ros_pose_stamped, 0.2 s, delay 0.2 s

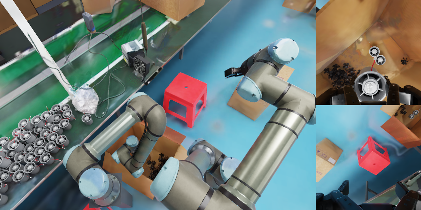R 372 -366 1150, 48 -3 -88, 1 100 -3, 88. L 286 175 355, 0 0 -100, 97 24 0, 52. Camera -157 32 1779, 54 -3 -84, -8 -100 -1
right_pose: {position: {x: 0.3717, y: -0.3657, z: 1.1496}, orientation: {x: 0.002, y: 0.969, z: -0.013, w: 0.248}}
right_gripper: {position: 0.0876}
left_pose: {position: {x: 0.2860, y: 0.1752, z: 0.3552}, orientation: {x: -0.617, y: -0.787, z: 0.000, w: 0.001}}
left_gripper: {position: 0.0519}

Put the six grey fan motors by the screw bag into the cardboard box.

left_pose: {position: {x: 0.2858, y: 0.1747, z: 0.3885}, orientation: {x: -0.617, y: -0.787, z: 0.001, w: 0.001}}
left_gripper: {position: 0.0718}
